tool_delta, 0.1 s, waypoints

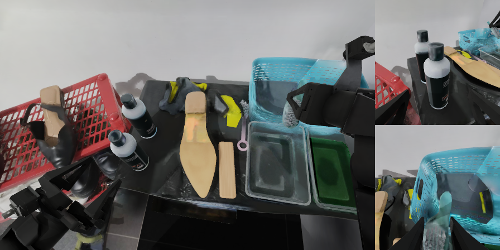R 207 338 224, -19 69 70, 96 27 0, 34. L -200 358 81, 54 18 82, 84 2 -55, 81. Camera 480, -7 89 45, 100 8 0

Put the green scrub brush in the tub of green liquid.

R484530467492507499466 L501500500501499499501
